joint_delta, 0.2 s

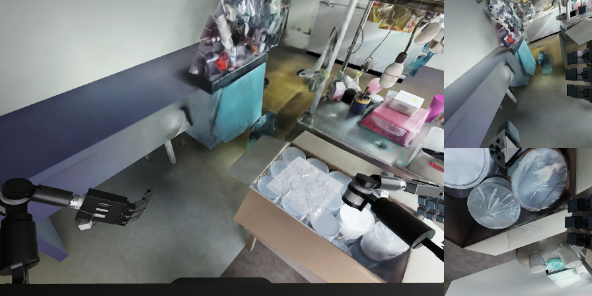R joints 123 -46 -128 -52 158 -95 -109, 433 -709 100, -54 17 -82, 43 90 -10, 114, tips -111 -40 145, -162 -174 129, -134 -192 130, -108 -212 121. L joints -77 -67 -144 94 -71 -116 -10, 476 409 147, 90 29 -34, 30 -95 -2, 114, tips -111 41 144, -161 175 129, -136 196 130, -109 215 121. Torso joints 143. Base. Camera 39 0 878, 69 0 -72, 0 -100 0

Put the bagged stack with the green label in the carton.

R490469561539442537494500t501500500i500500500m501501500r500500500 Lm500500500r500499500 B500500500
